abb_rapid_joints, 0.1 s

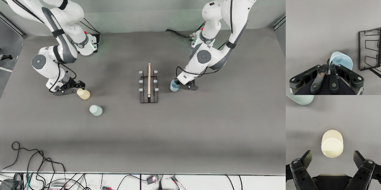R joints 21 0 -14 -145 -1 145 -2, 454 -471 116, -1 -1 -100, 18 -98 1, 85. L joints 10 10 -37 -143 3 154 -24, 414 274 74, -1 -9 -100, -8 -99 10, 3. Camera 802 33 940, -34 -4 -94, 0 100 -4
T_ROB_R: MoveAbsJ [20.6,-0.1,-14.4,-144.7,-1.3,144.7,-1.8], vmax, fine, tool0;
T_ROB_R: g_MoveTo 85.1;
T_ROB_L: MoveAbsJ [9.6,10.5,-37.3,-142.8,2.7,153.8,-24.3], vmax, fine, tool0;
T_ROB_L: g_MoveTo 3.4;

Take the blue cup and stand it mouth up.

T_ROB_R: MoveAbsJ [20.5,-0.5,-14.4,-144.8,-1.3,144.5,-1.8], vmax, fine, tool0;
T_ROB_R: g_MoveTo 84.7;
T_ROB_L: MoveAbsJ [9.6,10.1,-37.4,-142.8,2.7,153.1,-24.3], vmax, fine, tool0;
T_ROB_L: g_MoveTo 0.1;
